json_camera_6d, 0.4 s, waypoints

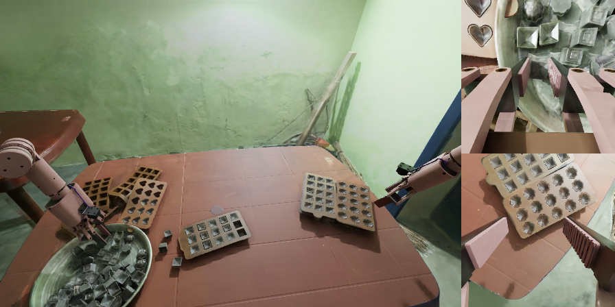R 446 128 640, -25 56 79, 77 -38 51, 69. L -385 254 667, 27 79 55, -5 58 -81, 23. Base. Camera 618, 0 -81 -58
{"right": {"position": [0.446, 0.128, 0.640], "rotation": [-0.587, -0.738, 0.331, 0.769, -0.382, 0.513], "gripper": 0.069}, "left": {"position": [-0.385, 0.254, 0.667], "rotation": [0.963, -0.190, -0.193, -0.050, 0.578, -0.815], "gripper": 0.023}, "base": [0.000, 0.000, 0.000]}

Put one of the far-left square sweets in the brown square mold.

{"right": {"position": [0.446, 0.128, 0.640], "rotation": [-0.587, -0.739, 0.330, 0.769, -0.381, 0.513], "gripper": 0.069}, "left": {"position": [-0.386, 0.252, 0.663], "rotation": [0.963, -0.190, -0.193, -0.051, 0.572, -0.818], "gripper": 0.014}, "base": [0.000, 0.000, 0.000]}
